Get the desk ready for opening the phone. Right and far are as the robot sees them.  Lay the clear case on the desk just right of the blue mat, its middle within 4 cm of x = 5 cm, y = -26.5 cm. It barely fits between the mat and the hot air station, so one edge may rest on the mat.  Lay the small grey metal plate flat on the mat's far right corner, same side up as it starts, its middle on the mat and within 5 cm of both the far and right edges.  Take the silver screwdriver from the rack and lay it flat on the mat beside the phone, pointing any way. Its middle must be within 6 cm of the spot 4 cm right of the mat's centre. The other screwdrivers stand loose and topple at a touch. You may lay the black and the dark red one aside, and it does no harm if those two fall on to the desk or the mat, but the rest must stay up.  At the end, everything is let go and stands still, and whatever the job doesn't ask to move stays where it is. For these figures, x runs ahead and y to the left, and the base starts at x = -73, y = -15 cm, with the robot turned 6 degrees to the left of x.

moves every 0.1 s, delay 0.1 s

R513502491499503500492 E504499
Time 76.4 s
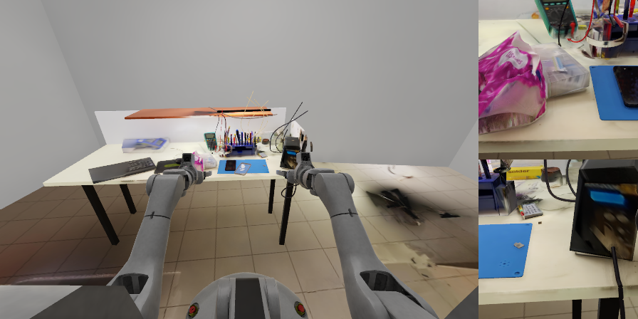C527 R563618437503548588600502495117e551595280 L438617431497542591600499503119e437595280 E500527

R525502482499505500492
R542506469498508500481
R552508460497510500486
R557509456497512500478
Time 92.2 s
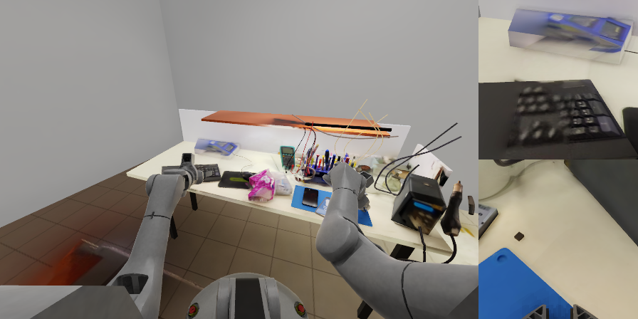C527 R639641401565573522533499406014e541570309 L438614436498542591600499502119e436592284 E500527

R497486499
R498490500
R499495501
R499497502
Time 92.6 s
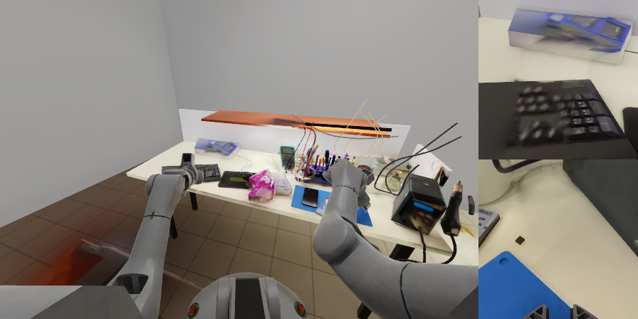C527 R639639400565573522533498406014e540570308 L438614436498542591600499502119e436592284 E500527

R500497502
R500497502
R500497501
hold
hold
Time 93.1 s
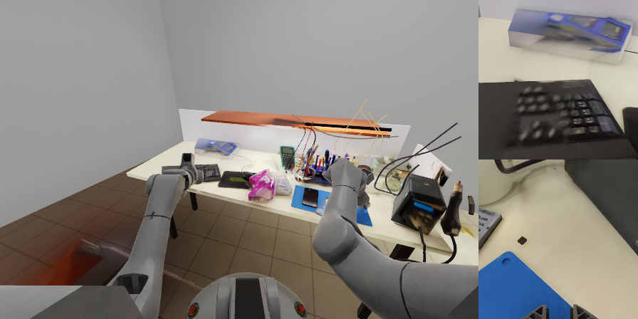C527 R638638401565573522534499406014e541570309 L438614436498542591600499502119e436592284 E500527

hold
R504499509500495500500
R507500518499491500500
R514500528499487500500
R517500536500484500500
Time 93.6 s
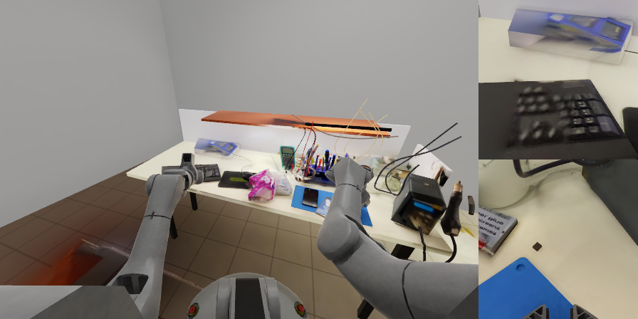C527 R640638408562573529544498410014e545570310 L438614436498542591600499502119e436592284 E500527

R517501532500485500500
R515504525500488500500
R509509513500494500500
R505513504
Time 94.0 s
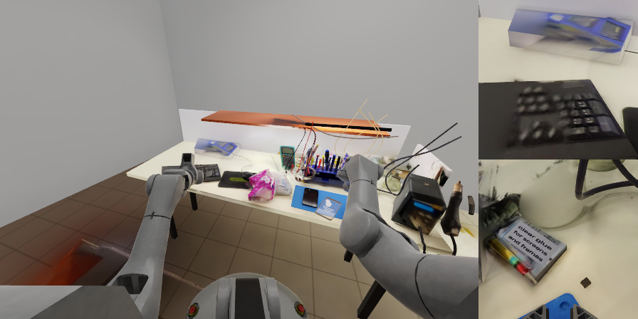C527 R646639418557573538558497419014e555570312 L438614436498542591600499502119e436592284 E500527

R501509502501499500514
R500504502501499500509
R500503500500500501505
R500502500
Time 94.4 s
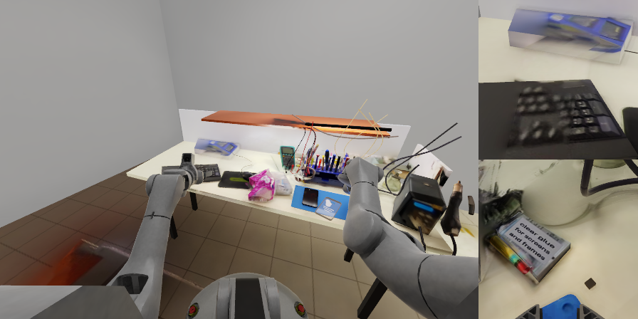C527 R646641418557573539559497419023e556570312 L438614436498542591600499502119e436592284 E500527

hold
R501502499
R501502499
R500502499
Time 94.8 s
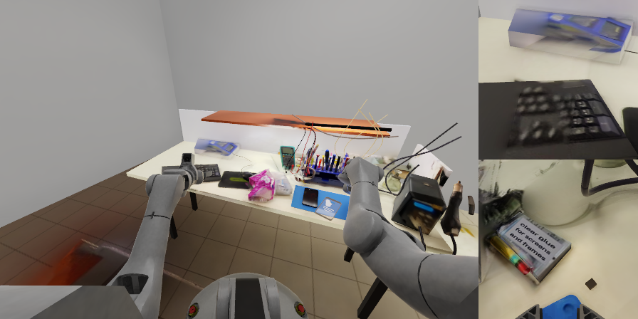C527 R646641419557573539559498419023e556570313 L438614436498542591600499502119e436592284 E500527

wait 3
R497487498
R495473497
R474478486500497500500
R452490477501495500500
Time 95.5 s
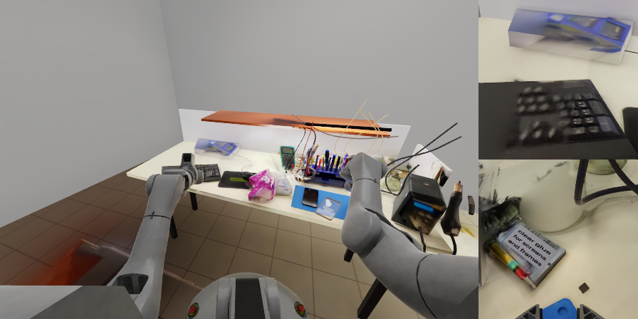C527 R641633415556572541560498420023e550573308 L438614436498542591600499502119e436592284 E500527

R439505467500494500500
R439509464499494500500
R440509463498495500500
R442509463498495500500e472523452
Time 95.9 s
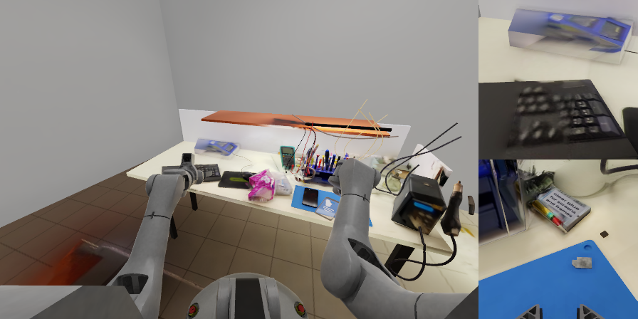C527 R620633405553572545566499425023e538581295 L438614436498542591600499502119e436592284 E500527

R453508468499496500500e482519457
R466509471499497500500
R482506483
R491504493
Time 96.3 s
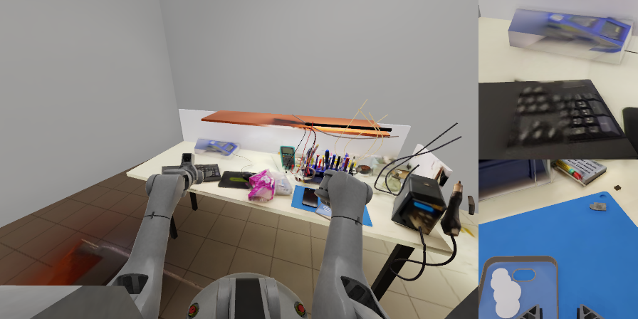C527 R606635395551573547569498428023e532586283 L438614436498542591600499502119e436592284 E500527

R498501498
hold
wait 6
R501506502
R503512504
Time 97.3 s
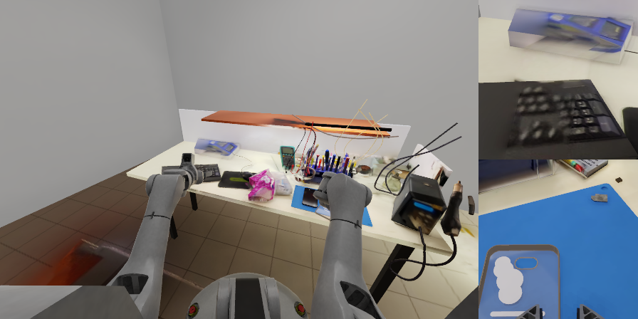C527 R605636395551573546569498428023e531587282 L438614436498542591600499502119e436592284 E500527

R503514504
R503513501
R503510500e511507496
R503507500e511507496
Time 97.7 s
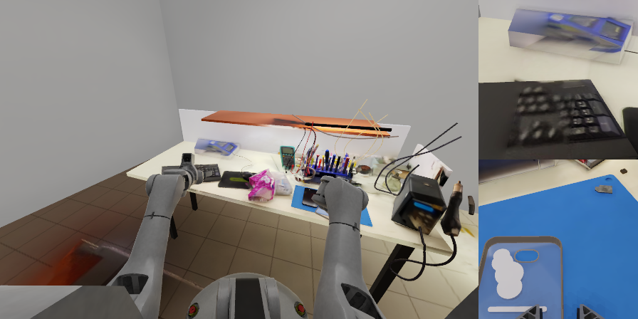C527 R605641396550573547569499428023e532588281 L438614436498542591600499502119e436592284 E500527

R505502499500500499476
R503501500500500499476
R501500501500500500493
hold
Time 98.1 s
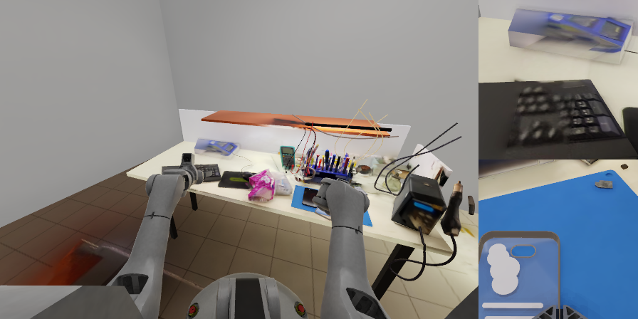C527 R606641396550573546569498428001e534589280 L438614436498542591600499502119e436592284 E500527

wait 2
R502494500
R502488499
R503483499
R503482498
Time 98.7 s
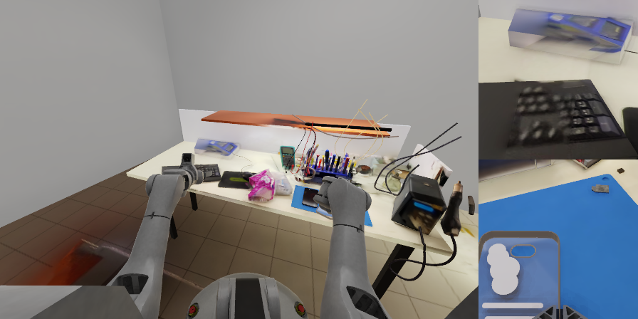C527 R607638395551573546569497428001e534589281 L438614436498542591600499502119e436592284 E500527

R502488499
R500495501
R499498501
R499499501
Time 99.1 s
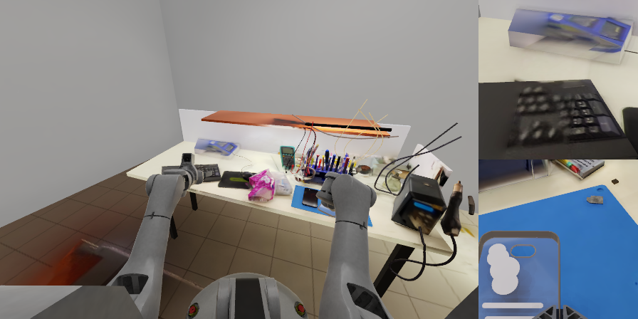C527 R607636395550573546569498428001e536589282 L438614436498542591600499502119e436592284 E500527

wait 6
R513499496500497500499
R527499491500494500499
R549500483499491499499
R559502480499488498499
R567501477499487497499e588520473
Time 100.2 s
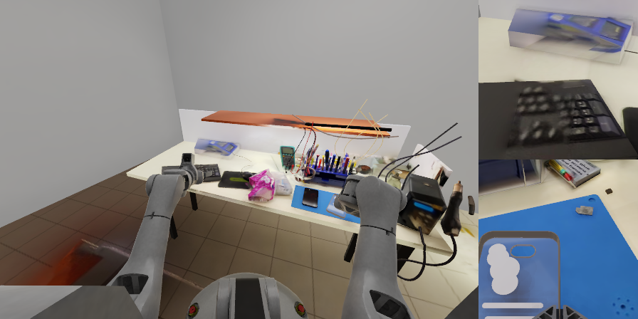C527 R624635391541573555579501439001e556594277 L438614436498542591600499502119e436592284 E500527

R567501476499487498499
R574502471498488496499
R567503474498487497499
R553508481498490497499
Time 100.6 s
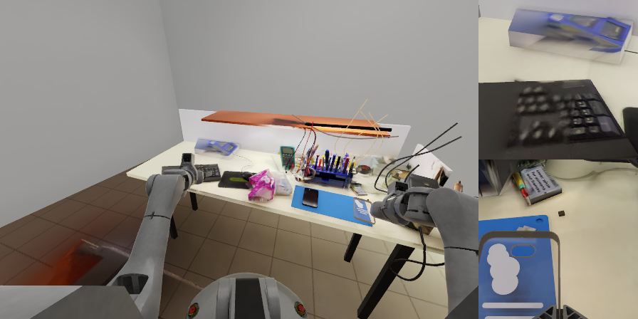C527 R648635384532572561589500454001e584594267 L438614436498542591600499502119e436592284 E500527

R540513486498494498499e547484470
R520518493499497499499e526490479
R512519495
R502514497499500499514
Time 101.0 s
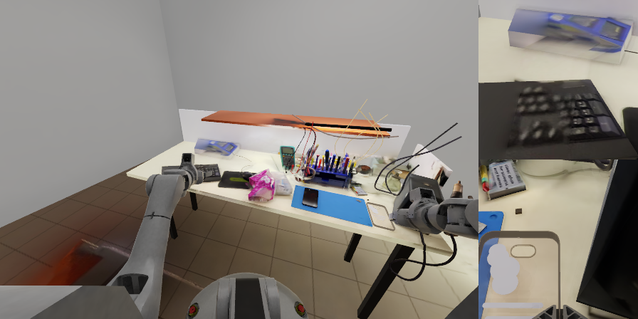C527 R656639382530572562591498458001e596591260 L438614436498542591600499502119e436592284 E500527

R501507497499500500510
R501504498499500500508
R501504498
R501503498
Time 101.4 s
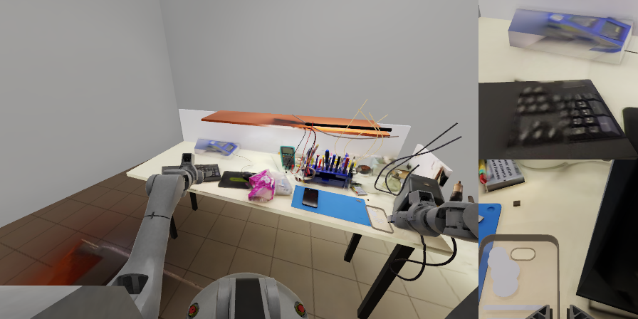C527 R656641382530573562590498457010e596591259 L438614436498542591600499502119e436592284 E500527

R501502498
R500502499
R500502499
R500502499
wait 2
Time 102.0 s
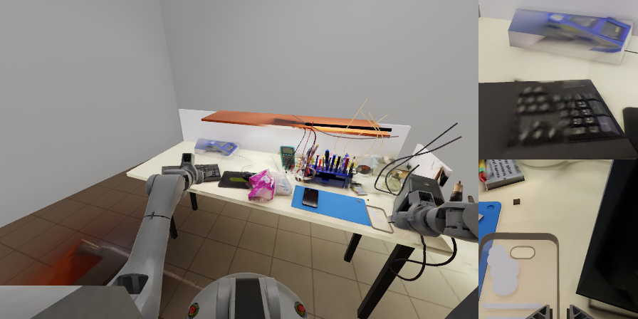C527 R656641382530573562591498458010e596591259 L438614436498542591600499502119e436592284 E500527

R498488499
R495474499
R490461518506497499500
R484458536511494498500e508495498
R481460549515492497505e510495495
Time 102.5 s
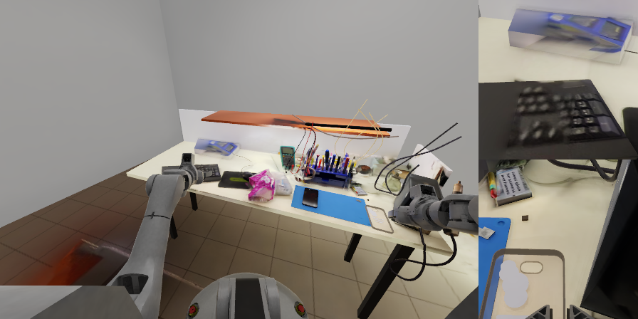C527 R652630387528569567592499461010e598590260 L438614436498542591600499502119e436592284 E500527

R485463551517491496506
R484467552517490496507
R486467552517491496500
R485465553517491497505
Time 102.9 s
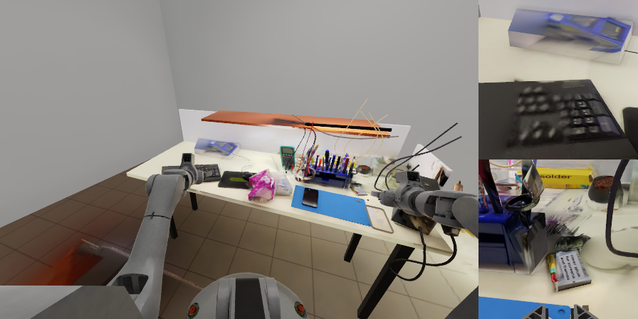C527 R645619408521551583597502474016e599589261 L438614436498542591600499502119e436592284 E500527

R486461555518491497500
R487461554518492496506
R486460554517492497505
R488465545515493498500
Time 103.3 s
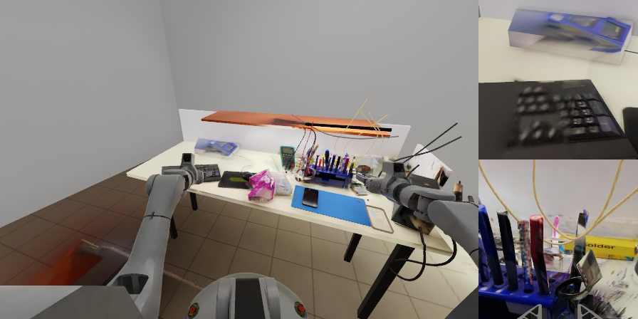C527 R638607428511531594599501488022e598588268 L438614436498542591600499502119e436592284 E500527

R492469537512495498500
R496480521507497499500
R500487509504499500500
R501493503
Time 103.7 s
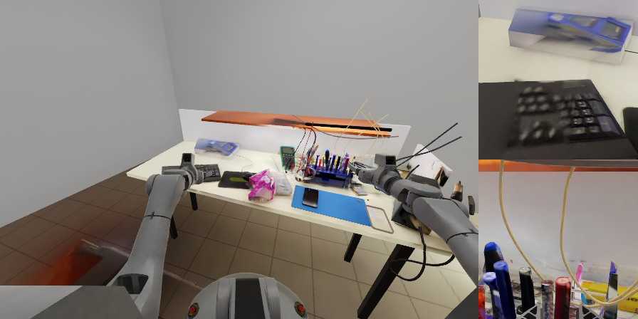C527 R636601437507521597600501493022e596587276 L438614436498542591600499502119e436592284 E500527

R500495502
R499495502
R499495502
R499496501
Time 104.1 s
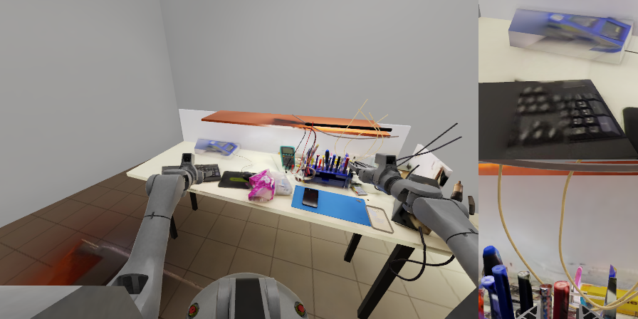C527 R636600437507521598600501493022e596587276 L438614436498542591600499502119e436592284 E500527

R500497501
R500498501
hold
hold
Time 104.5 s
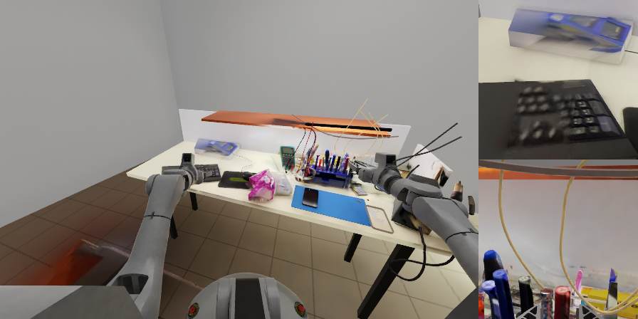C527 R636600438507520598600501493022e596586277 L438614436498542591600499502119e436592284 E500527

hold
R501501508
R502501517
R502501521
R502500520
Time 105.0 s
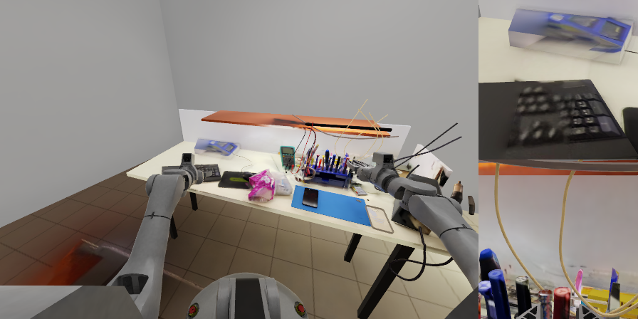C527 R636601443507521598600501493022e595584282 L438614436498542591600499502119e436592284 E500527

R501501518
R501500516
R500499511
R500499507
